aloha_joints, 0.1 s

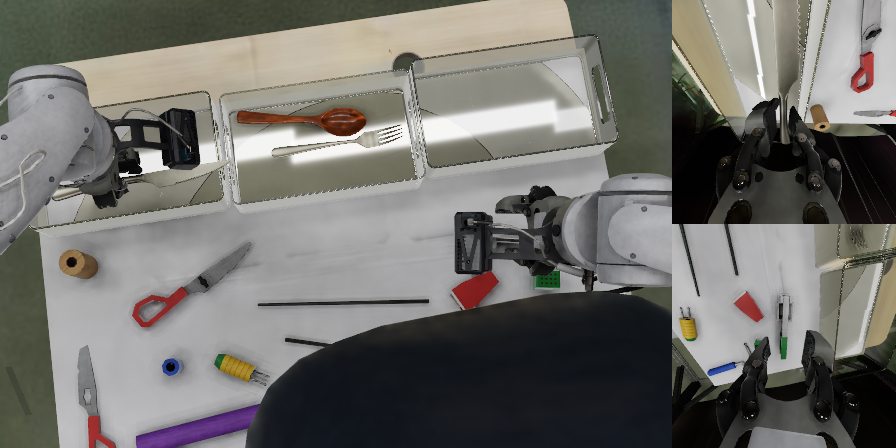R joints -18 -23 -17 -117 -49 -12 42, 301 -206 127, 19 26 -95, 98 -15 15, 45. L joints 17 -51 4 -71 46 -48 -47, 442 273 112, -1 0 -100, -100 0 1, 11. Camera 187 34 1117, 16 -2 -99, -15 -99 0
[0.301, -0.886, 0.075, -1.231, 0.808, -0.841, -0.819, 0.09, -0.309, -0.400, -0.291, -2.047, -0.864, -0.213, 0.727, 0.38]

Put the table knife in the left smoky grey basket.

[0.286, -0.902, 0.119, -1.147, 0.857, -0.857, -0.714, 0.00, -0.324, -0.390, -0.300, -2.063, -0.862, -0.190, 0.731, 0.37]
